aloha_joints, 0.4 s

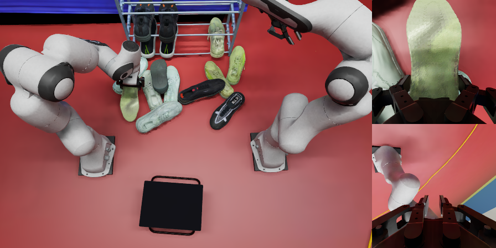R joints 76 -20 -39 -104 -26 36 -25, 265 -415 536, -53 -61 -59, 36 -79 49, 21. L joints -52 -2 20 -156 13 142 93, 306 276 90, -10 20 -97, 2 98 20, 79. Camera -317 1 1293, 32 -1 -95, -3 -100 1
[-0.904, -0.043, 0.346, -2.723, 0.218, 2.483, 1.620, 0.93, 1.334, -0.352, -0.680, -1.822, -0.457, 0.630, -0.433, 0.24]

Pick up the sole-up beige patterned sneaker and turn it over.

[-0.875, -0.275, 0.325, -2.775, 0.340, 2.347, 1.549, 0.46, 1.334, -0.352, -0.680, -1.822, -0.457, 0.630, -0.433, 0.24]
